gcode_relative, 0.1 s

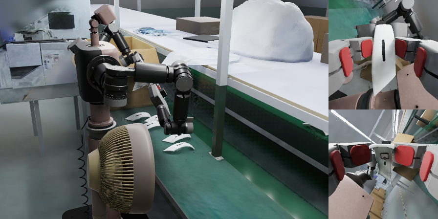R 288 -39 382, 20 94 26, 49 14 -86, 9. L 268 -12 369, -17 -97 -16, -56 -4 83, 31. Camera -322 -1718 867, 35 87 -34, 93 -37 0

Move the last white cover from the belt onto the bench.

T1 G91 G1 X0.0 Y0.0 Z0.0 A0.0 B0.0 C0.0 S0.0
T2 G91 G1 X-0.1 Y-1.1 Z-1.7 A0.0 B0.0 C0.0 S15.3
